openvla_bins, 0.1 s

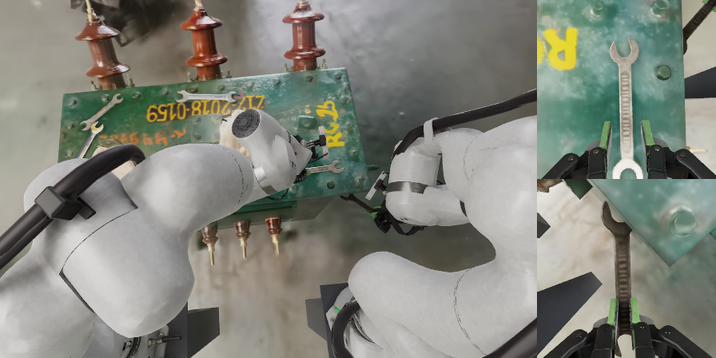R 323 100 1005, -25 16 96, 56 -78 27, 17. L 104 -35 988, 44 23 87, 15 93 -32, 36. Camera 966, 0 -33 -95

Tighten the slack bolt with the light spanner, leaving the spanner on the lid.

126 127 128 128 127 126 0 128 128 128 128 128 128 102
